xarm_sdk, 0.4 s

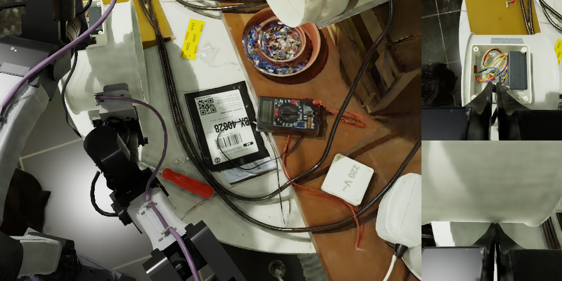R 320 239 81, 79 52 -33, 55 -83 0, 0. L 380 338 244, 64 43 -63, 56 -83 0, 5. Camera 75 -67 1006, 27 13 -95, 43 -90 0
right.set_servo_cartesian([320.0, 239.0, 80.8, 179.2, -70.8, 34.3])
right.set_gripper_position(0)
left.set_servo_cartesian([379.9, 337.9, 243.8, 179.9, -50.8, 34.2])
left.set_gripper_position(50)

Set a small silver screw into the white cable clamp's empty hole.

right.set_servo_cartesian([319.9, 239.2, 81.0, 179.2, -70.8, 34.2])
left.set_servo_cartesian([372.9, 333.3, 240.4, 181.9, -54.7, 32.1])
left.set_gripper_position(0)
